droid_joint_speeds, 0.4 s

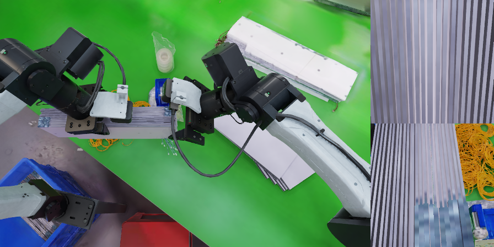R joints 53 134 135 -54 -36 -36, 265 117 203, -18 74 -65, 98 20 -3, 98. L joints -23 80 80 -82 11 52, 217 274 200, 4 -22 -97, -97 -24 2, 47. Camera 69 47 734, 33 8 -94, 23 -97 0

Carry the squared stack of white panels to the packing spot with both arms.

[-0.03, -0.07, 0.00, -0.06, 0.00, 0.02, 0.00, 0.00, 0.00, 0.00, 0.00, 0.00, 0.00, 0.99]
